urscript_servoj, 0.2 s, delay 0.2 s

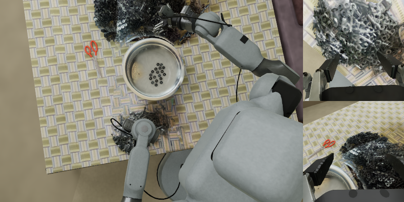R joints -74 59 42 102 25 -35 -16, 538 -362 257, 82 13 -56, 15 -99 -1, 100. L joints 40 -58 39 -105 -116 18 -84, 266 84 74, 0 4 -100, 14 -99 -4, 74. Camera 216 101 1482, 8 -13 -99, -82 -58 1
servoj([-1.2978, 1.0372, 0.7344, 1.7762, 0.4315, -0.6030, -0.2748]) # right
rq_move(0) # right
servoj([0.7013, -1.0185, 0.6763, -1.8244, -2.0315, 0.3091, -1.4678]) # left
rq_move(66) # left

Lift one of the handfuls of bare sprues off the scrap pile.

servoj([0.6704, -1.0242, 0.7125, -1.8072, -2.0475, 0.2955, -1.4544]) # left
rq_move(65) # left
